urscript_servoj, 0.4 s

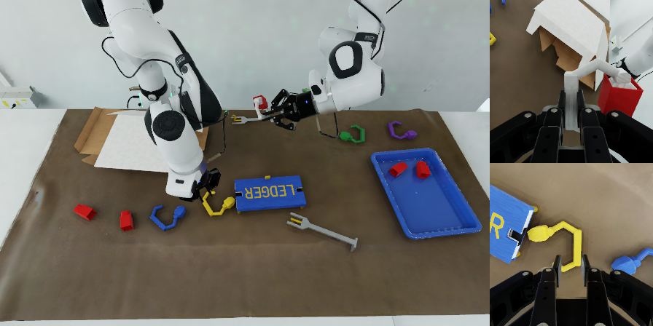R joints 9 24 13 -96 3 119 -11, 608 -140 92, -5 14 -99, 52 -84 -14, 28. L joints -34 -13 6 -138 -69 119 78, 390 51 211, -13 -85 -51, -83 -19 52, 14. Camera 1041 -46 876, -58 3 -82, 2 100 2
servoj([0.1501, 0.4111, 0.2305, -1.6710, 0.0578, 2.0817, -0.1846]) # right
rq_move(173) # right
servoj([-0.5860, -0.2354, 0.0971, -2.4092, -1.2080, 2.0808, 1.3568]) # left
rq_move(215) # left

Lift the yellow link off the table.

servoj([0.1611, 0.4182, 0.2170, -1.6669, 0.0174, 2.0619, -0.1557]) # right
servoj([-0.5740, 0.0379, 0.1751, -2.1736, -1.2181, 1.7910, 1.7518]) # left
rq_move(255) # left
